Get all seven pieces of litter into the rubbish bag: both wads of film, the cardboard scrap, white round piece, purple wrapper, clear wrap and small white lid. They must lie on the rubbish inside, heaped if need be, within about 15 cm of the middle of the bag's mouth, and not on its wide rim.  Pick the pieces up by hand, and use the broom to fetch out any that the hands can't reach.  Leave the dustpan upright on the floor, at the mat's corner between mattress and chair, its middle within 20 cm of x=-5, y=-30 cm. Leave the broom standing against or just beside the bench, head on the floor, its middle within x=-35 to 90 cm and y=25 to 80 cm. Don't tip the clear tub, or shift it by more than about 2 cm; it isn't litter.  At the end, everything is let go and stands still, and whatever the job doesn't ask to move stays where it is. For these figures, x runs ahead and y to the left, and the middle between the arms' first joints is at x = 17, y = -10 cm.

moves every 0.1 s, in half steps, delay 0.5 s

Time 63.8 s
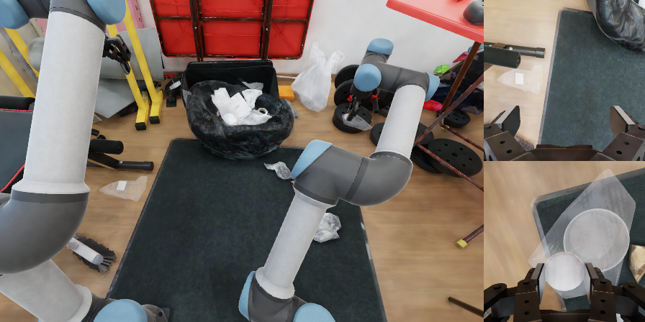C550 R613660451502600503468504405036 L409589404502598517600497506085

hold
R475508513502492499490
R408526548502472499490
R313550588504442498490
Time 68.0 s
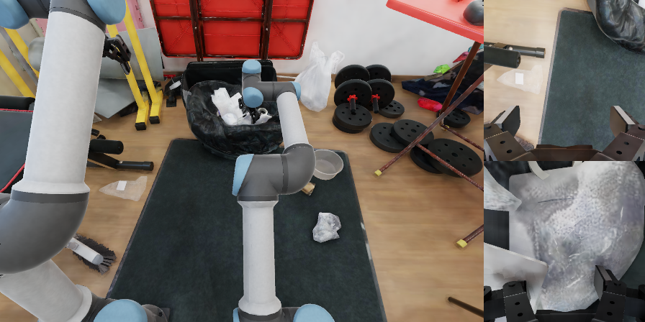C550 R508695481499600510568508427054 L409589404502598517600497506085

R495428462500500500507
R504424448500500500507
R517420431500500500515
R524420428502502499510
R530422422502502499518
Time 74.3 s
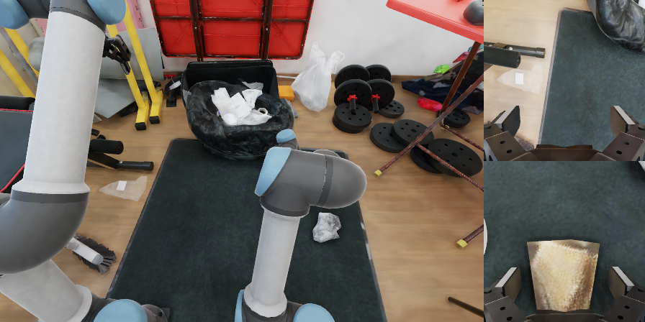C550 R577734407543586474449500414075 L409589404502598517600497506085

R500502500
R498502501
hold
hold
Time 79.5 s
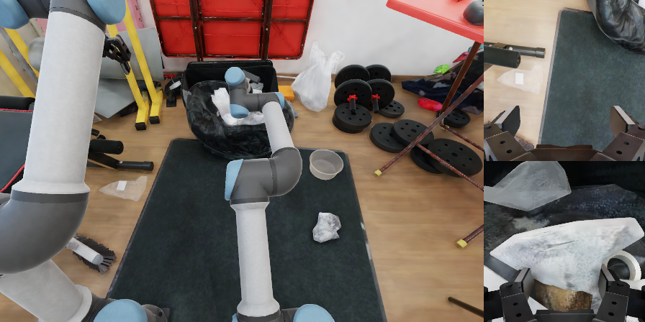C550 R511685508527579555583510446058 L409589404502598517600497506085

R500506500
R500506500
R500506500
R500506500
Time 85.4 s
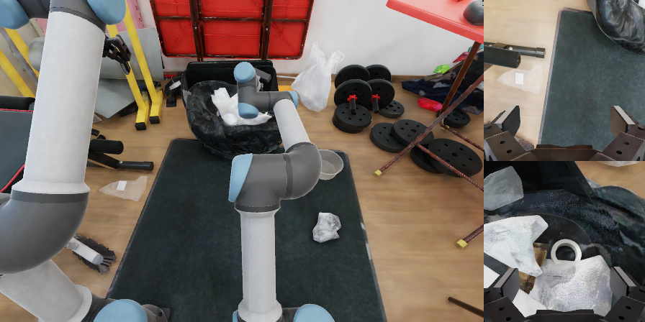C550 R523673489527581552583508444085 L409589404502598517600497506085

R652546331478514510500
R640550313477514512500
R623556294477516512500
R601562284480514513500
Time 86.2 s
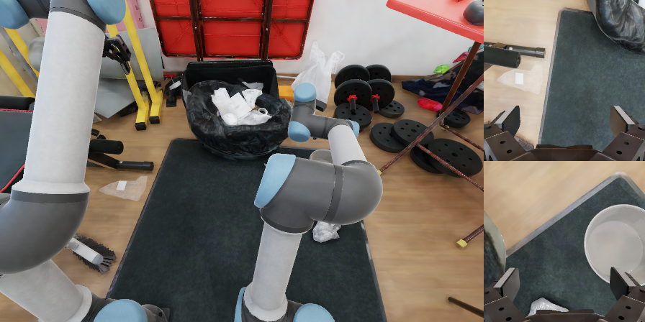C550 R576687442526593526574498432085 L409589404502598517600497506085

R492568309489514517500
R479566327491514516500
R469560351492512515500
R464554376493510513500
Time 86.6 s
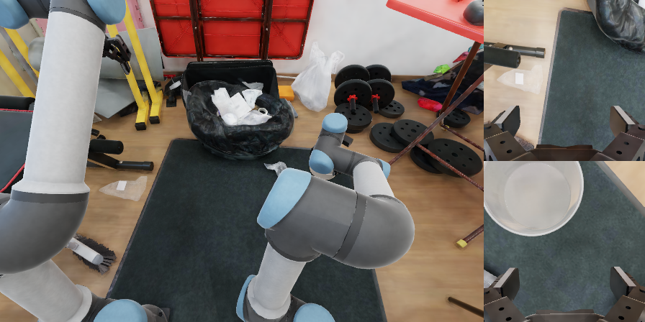C550 R589699401518598512567497425085 L409589404502598517600497506085

R465544403495508512500
R473534428496506509500
R482520458498504505500
R489510481
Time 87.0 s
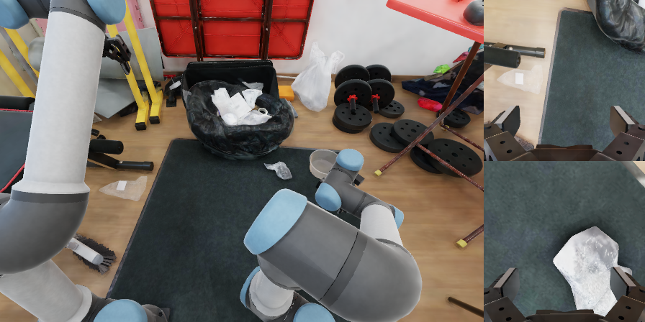C550 R588712367508600503560498420085 L409589404502598517600497506085

R495504496
hold
hold
hold
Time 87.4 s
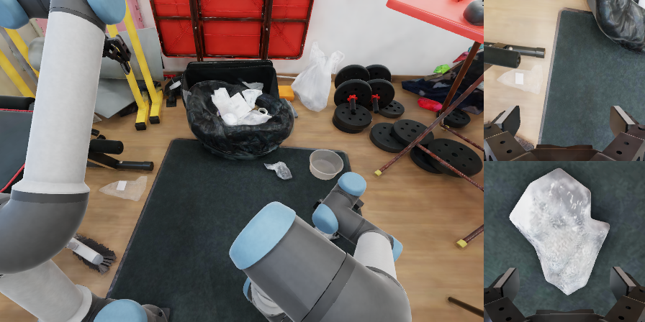C550 R583719350501600500556500417085 L409589404502598517600497506085

R499514498
R499526498498498501500
R499534498
R497534499
R497534499
R497528499
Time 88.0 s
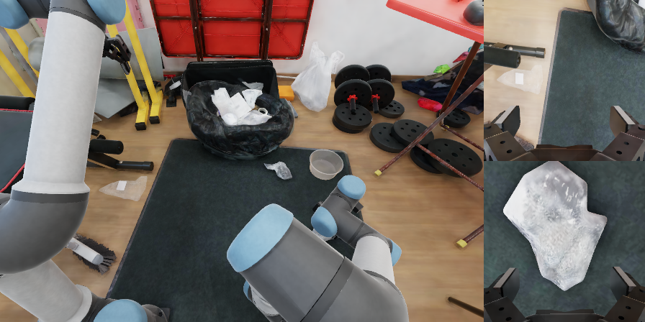C550 R582720349501600500556500417085 L409589404502598517600497506085

R497528499
R497532499
R496536497
R496536497
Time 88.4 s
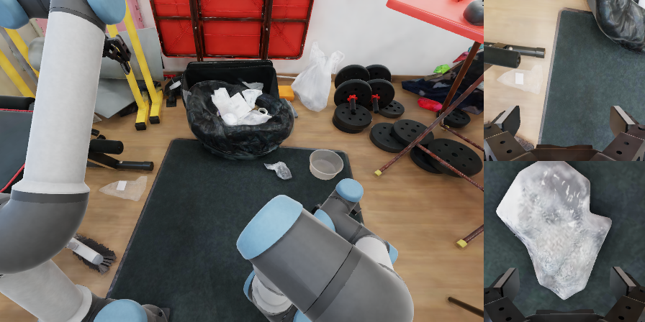C550 R582725349500600500556500417085 L409589404502598517600497506085

R496526497
R497516499
R497504499
R497502499
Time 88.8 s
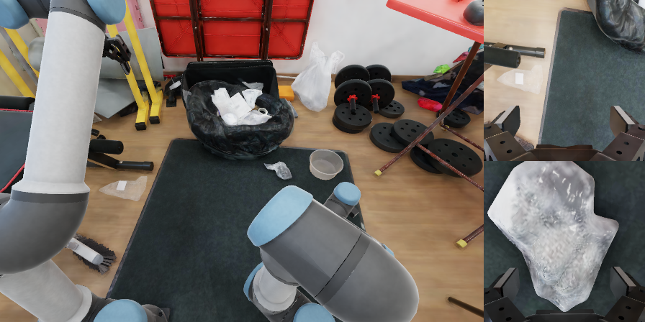C550 R582730349500600500556500417085 L409589404502598517600497506085

hold
R497502499498498501469
R497502499498498501469
R499502498500498500472
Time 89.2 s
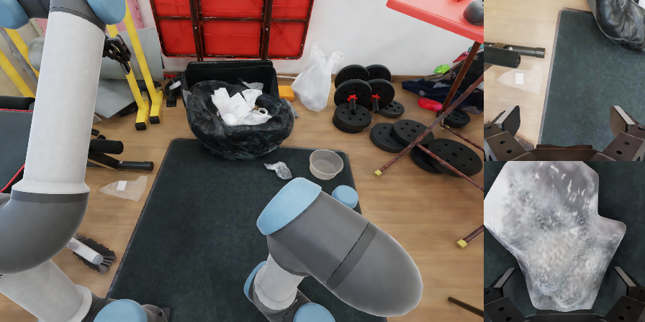C550 R582734349500600500556500417085 L409589404502598517600497506085

R500500500500500500485
R500500500500500500485
R500500500498500501485
hold
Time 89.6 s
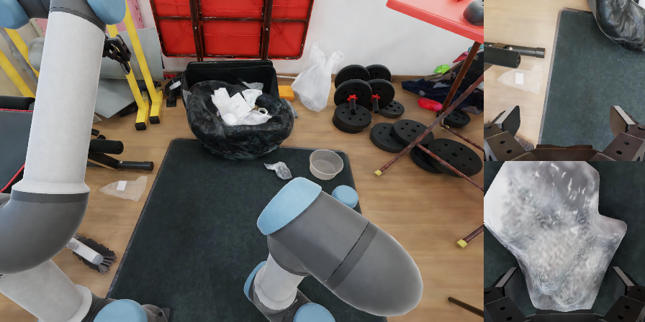C550 R582734349500600499556500417076 L409589404502598517600497506085

hold
hold
hold
R498470501
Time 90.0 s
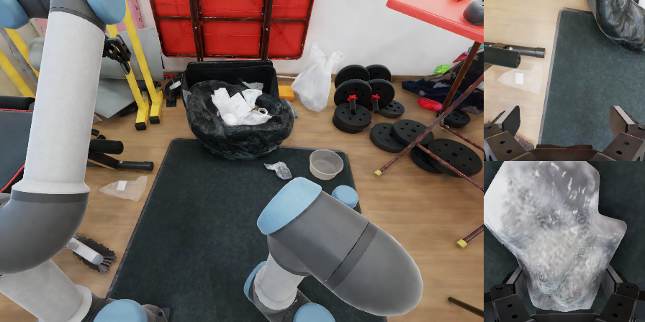C550 R582734349500600499557500418069 L409589404502598517600497506085

R497438504
R486414533
R473412560
R462412585
R459414588
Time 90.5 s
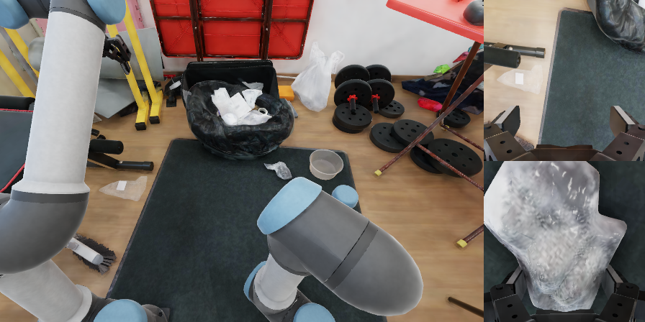C550 R582734349500600499557499418069 L409589404502598517600497506085

R458414591
R458416591
R458416591
R458418591
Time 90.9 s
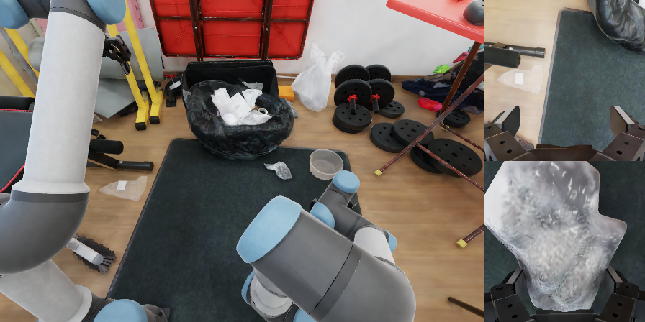C550 R578720355499600498557499418069 L409589404502598517600497506085

R457418589
R458418591
R457420589
R458420591
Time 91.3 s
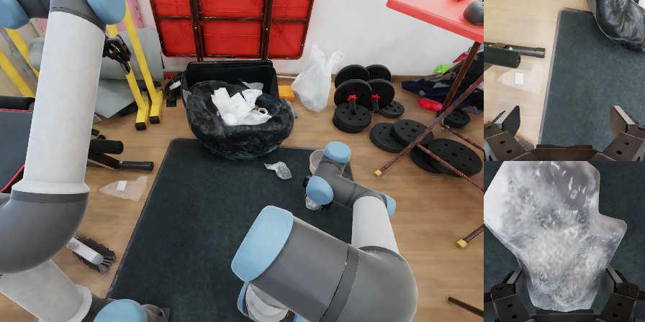C550 R571704372500600499557499418069 L409589404502598517600497506085

R456418590
R457418592
R456418590
R457420589
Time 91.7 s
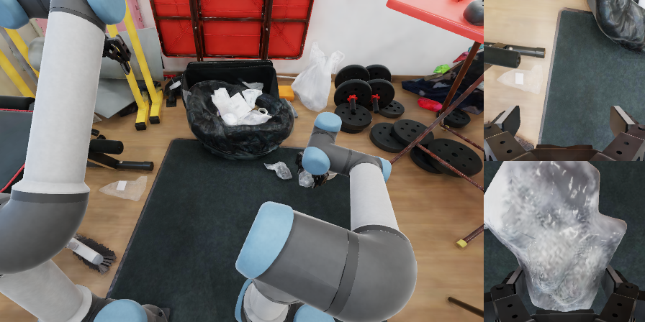C550 R563689388500600499557499418068 L409589404502598517600497506085

R471450556
R488480525
hold
hold
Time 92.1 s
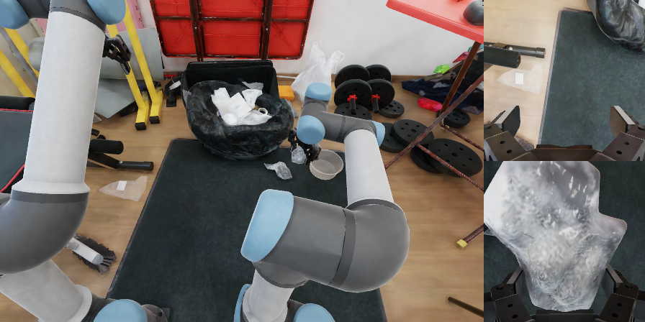C550 R556674405500600499557499418068 L409589404502598517600497506085

hold
R499500510503498501490
R495498532503492501490
R491496567504484500490
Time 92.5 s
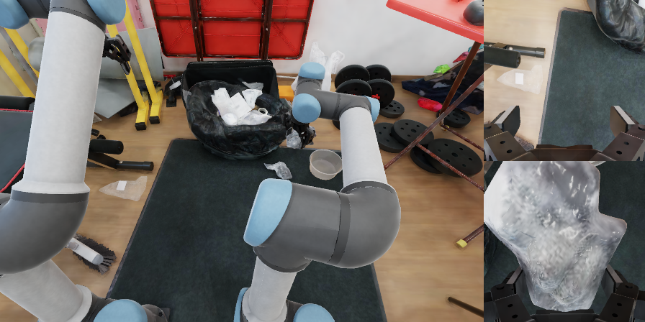C550 R551666414500600499557499418068 L409589404502598517600497506085

R483496598504474498490
R473500626506466499490
R462506644508460498490
R452516654508456498490
R441528655509454495490
R433540653509452495490
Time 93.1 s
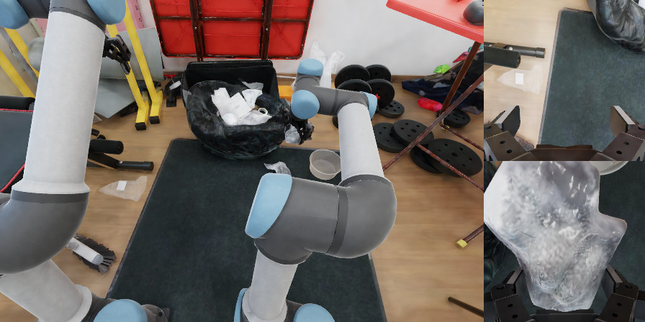C550 R550665421500600501562501422068 L409589404502598517600497506085

R425548643510452497490
R422554629508454498490
R420558609507458496490
R426558590507462496490
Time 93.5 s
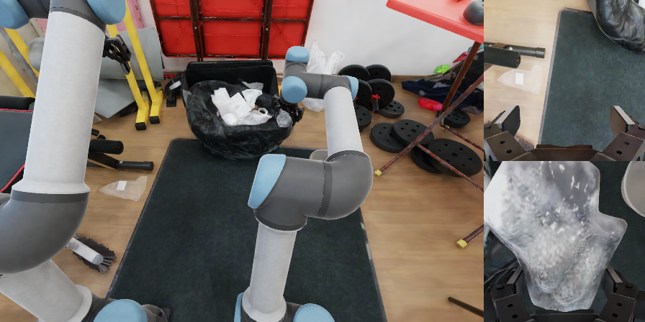C550 R543666448500600506580503440068 L409589404502598517600497506085

R435554569505468497490
R449544548504476498490
R465528528502486499490
R483514511502494499490
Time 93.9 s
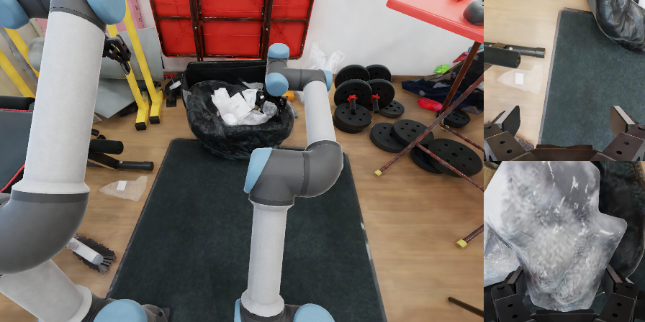C550 R530675473500599512594504466068 L409589404502598517600497506085

R495504503
R499502498
hold
hold
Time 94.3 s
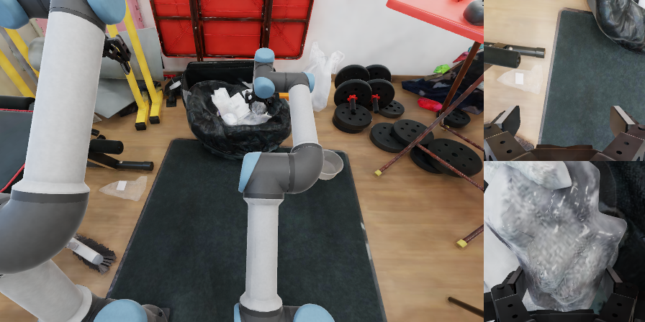C550 R519683486499599515599504484068 L409589404502598517600497506085

hold
R498496501
hold
hold
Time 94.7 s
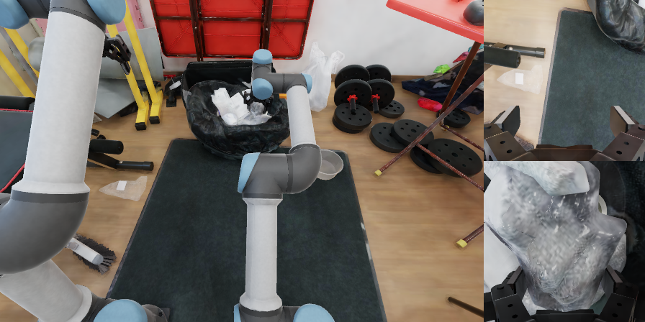C550 R518684487499599516599503486068 L409589404502598517600497506085

hold
hold
R499512498
R499524498
R499532498
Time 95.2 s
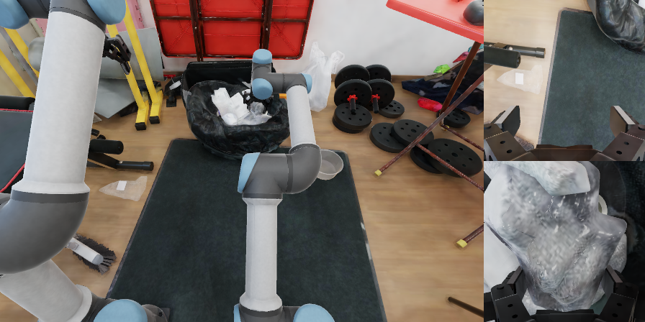C550 R518684487499599516599503486068 L409589404502598517600497506085

R500528500
R500516500
hold
R500494500499498498517
R499496498499498498517
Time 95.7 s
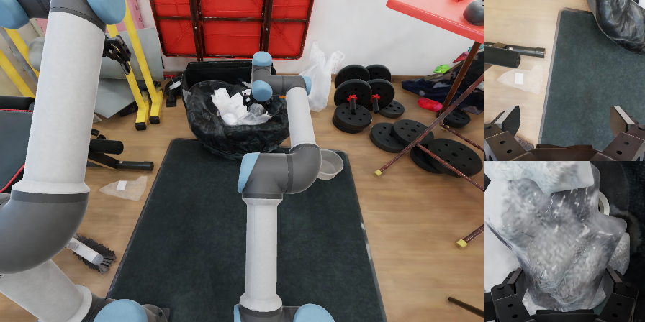C550 R518687487499599516599503486068 L409589404502598517600497506085

R500498500500500500517
R500500500500500500508
hold
hold
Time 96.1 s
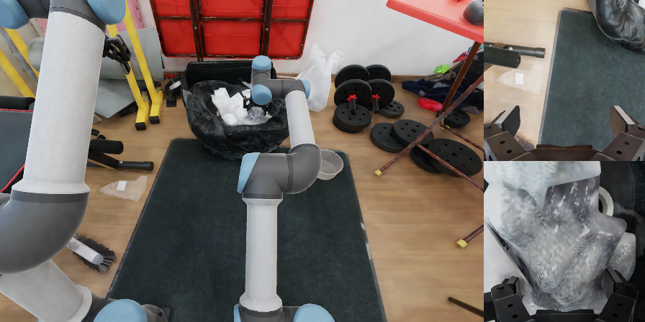C550 R518691487499599516599503486068 L409589404502598517600497506085

hold
hold
hold
hold
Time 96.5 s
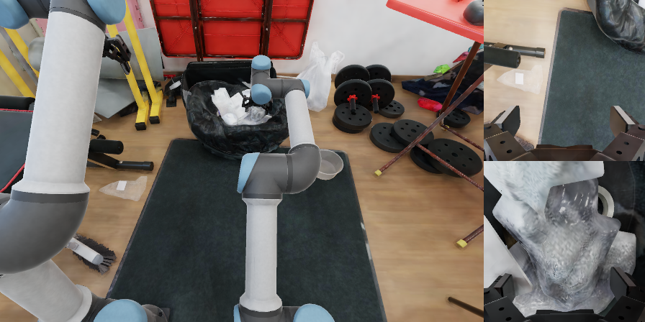C550 R518690487499599515599503487085 L409589404502598517600497506085

hold
R500478487
R499454473
R510432456500498500500
R520428448500494500500
R534424436500488500500
R542422431502486499500
R548422429502484499500
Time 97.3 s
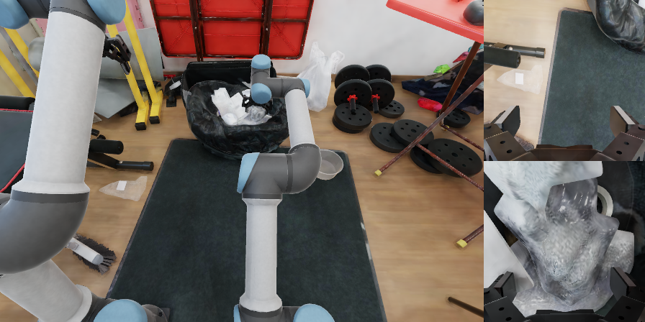C550 R518688485499599515599503487085 L409589404502598517600497506085

R548422429502486499500
R548422429503484501500
R548422429502486499500
R548424429500484500500
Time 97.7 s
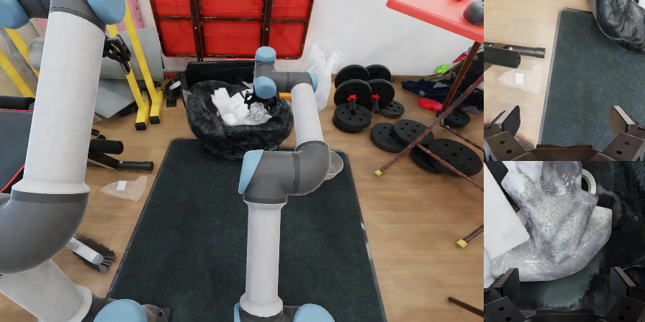C550 R521676475499599514600502492085 L409589404502598517600497506085

R548424429500486500500
R532450453500490500500
R514476479
R501496497
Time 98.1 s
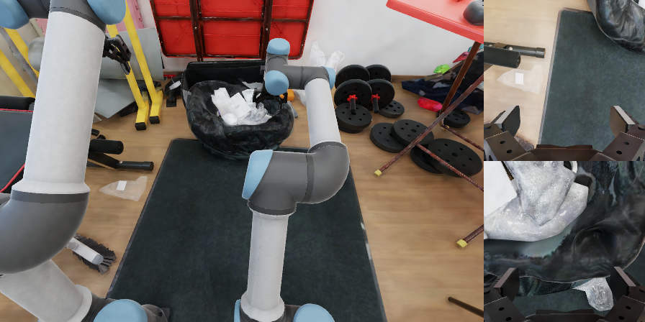C550 R530663462498599515600502502085 L409589404502598517600497506085

hold
hold
hold
hold
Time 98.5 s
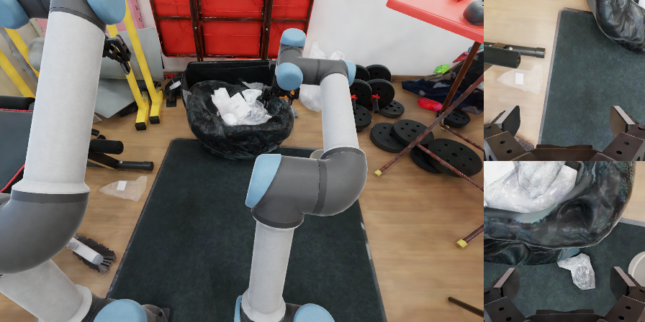C550 R537652452497599515600502510085 L409589404502598517600497506085

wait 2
R504510500
R513540502500496500500
R522580504502490499500
R532620501502484499500
R540650490502480499500
R544670476503478501500
R542678459503478501500
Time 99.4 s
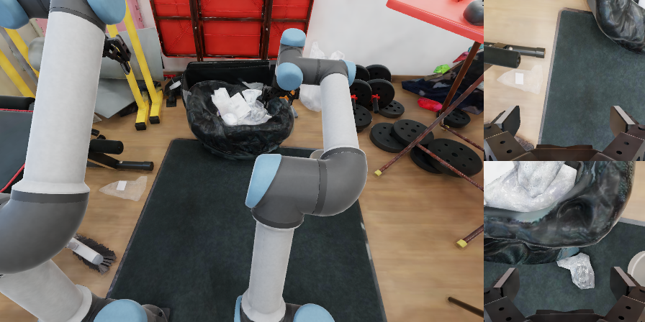C550 R537653452497599515599502510085 L409589404502598517600497506085

R537676443502478499500
R533666430502478499500
R527648424502478499500
R519622426503482501500
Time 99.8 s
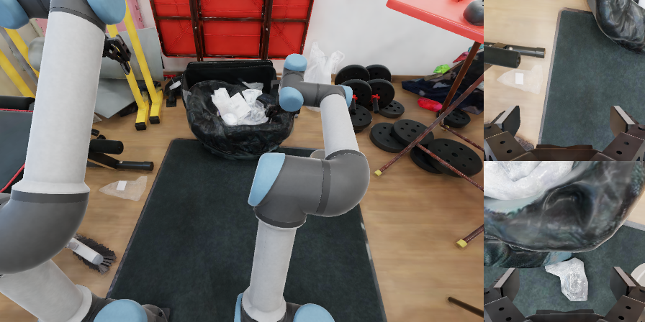C550 R543676451496599515598501520085 L409589404502598517600497506085

R512588439502486499500
R507554458502492499500
R504522482
R503504496
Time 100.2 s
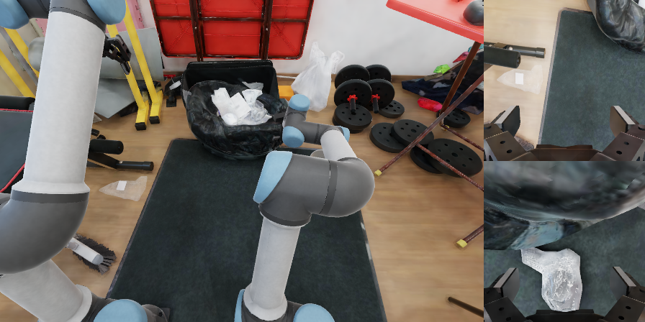C550 R549708440494599515594501534085 L409589404502598517600497506085

R504498503
R504498503
hold
hold
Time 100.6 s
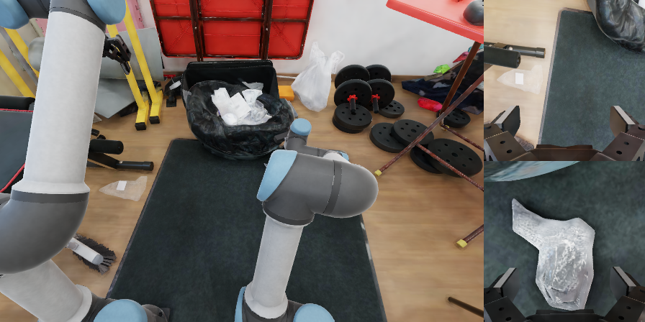C550 R551724430493599515591500542085 L409589404502598517600497506085

hold
R500512504
R500524504
R498534505501502502500
R498534505
R497536504
R496540502
R496536502
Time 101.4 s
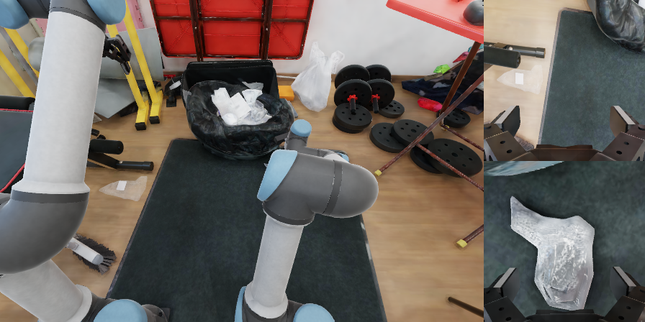C550 R551725430493599516591500542085 L409589404502598517600497506085

R496526500
R496514497
R496508497
R496508497
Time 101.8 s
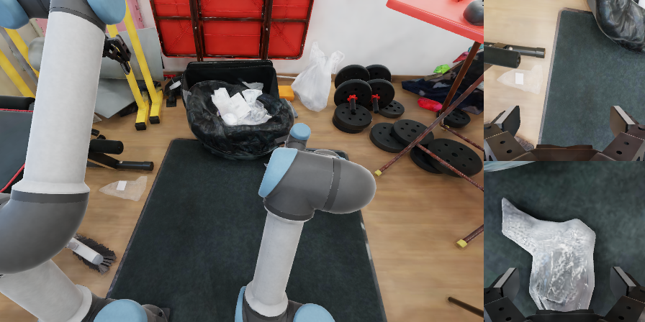C550 R551730431493598517591500541085 L409589404502598517600497506085

R497506499500502500466
R497506499500502500466
R497504499500500500469
R497504499499500498484
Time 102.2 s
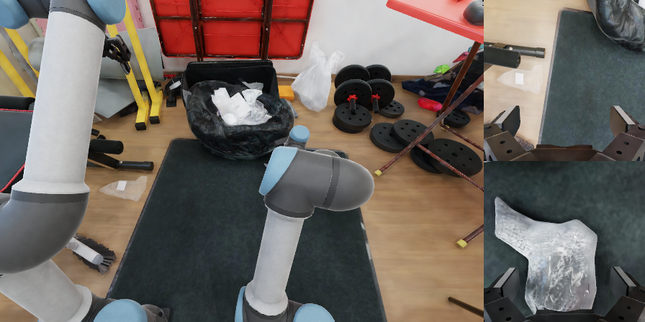C550 R551732431493598517591500541085 L409589404502598517600497506085

R499504498499500498487
R499504498500500500487
R499502498498500501487
R499502498
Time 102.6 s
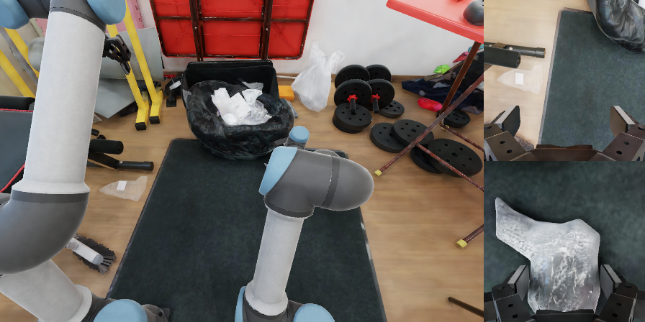C550 R551733431493598517592500540066 L409589404502598517600497506085

R499504498
hold
hold
R501472493
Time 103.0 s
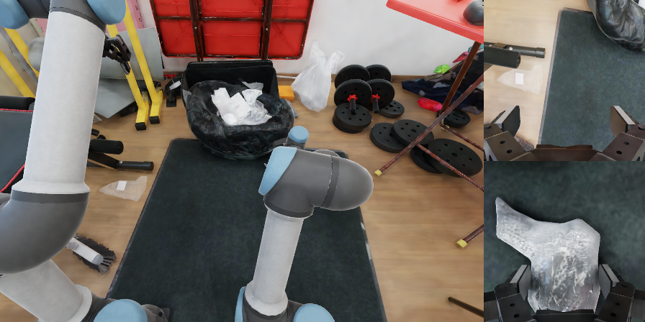C550 R551733431493598517592499540064 L409589404502598517600497506085

R502440487
R483406477
R465394473
R449386469
R446386468
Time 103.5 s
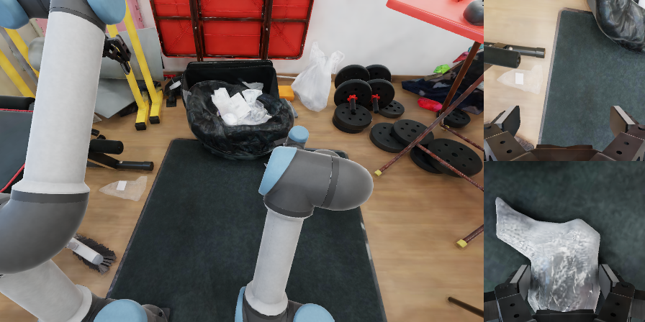C550 R551733431493598516592500540064 L409589404502598517600497506085

R443384467
R442384468
R442382468
R442382468
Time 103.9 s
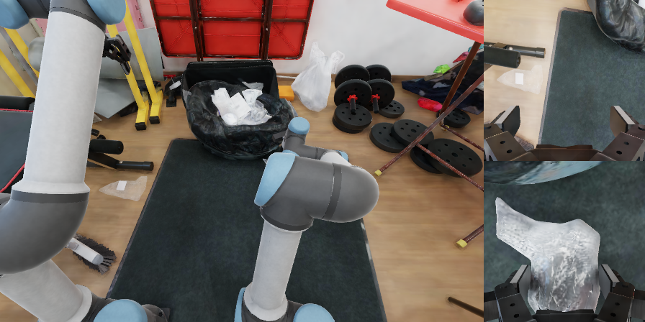C550 R547717427493599516592500540064 L409589404502598517600497506085

R442380468
R442380468
R464422481
R485462492
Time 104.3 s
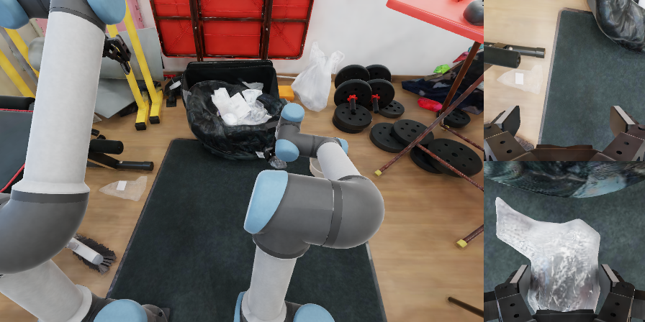C550 R536697421493599515592500540064 L409589404502598517600497506085

R500492500
R500494500
R500494500
R500494500
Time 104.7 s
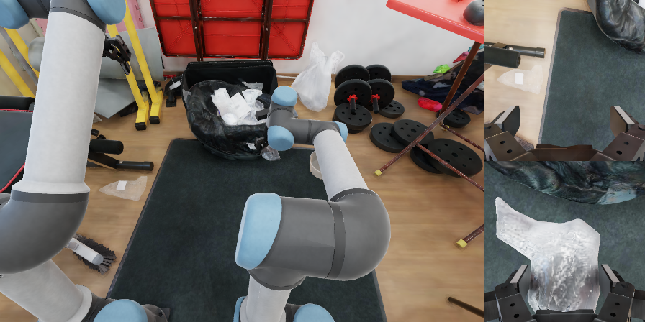C550 R526678415493599515592500540064 L409589404502598517600497506085

R500496500
R500496500
R500496500
R500496500
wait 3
R499496510502498499490
R495492532504492500490
R489486567508486498490
R482482601511480499490
R475480630514474497490
R467482652517470498490
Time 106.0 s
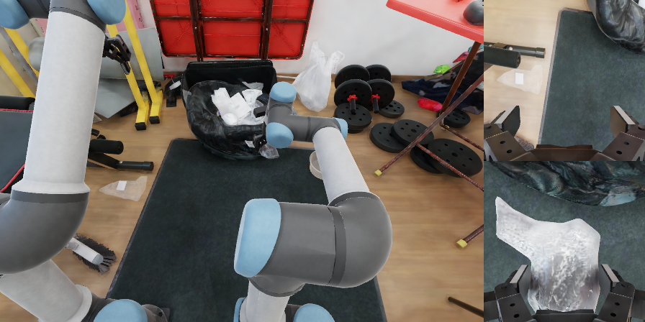C550 R525675415493598516592500540064 L409589404502598517600497506085

R457488669519466494490
R449496678521462493490
R438504679523460492490
R432512676523458492490
